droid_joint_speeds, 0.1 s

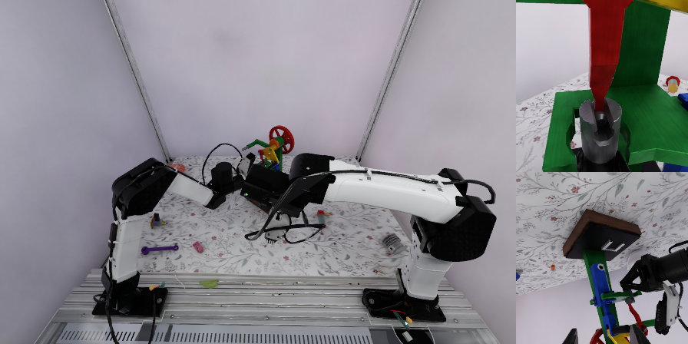R joints 78 107 108 -74 37 -98, 195 -38 249, 66 8 -75, 14 97 22, 36. L joints -38 123 65 52 14 1, 430 9 163, 60 -79 -8, -79 -61 1, 20. Camera -176 4 666, 77 2 -64, 1 -100 -2

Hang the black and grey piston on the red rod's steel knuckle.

[0.00, 0.00, 0.00, 0.00, 0.00, 0.00, 0.61, 0.00, -0.04, -0.02, -0.09, -0.01, 0.01, 1.00]
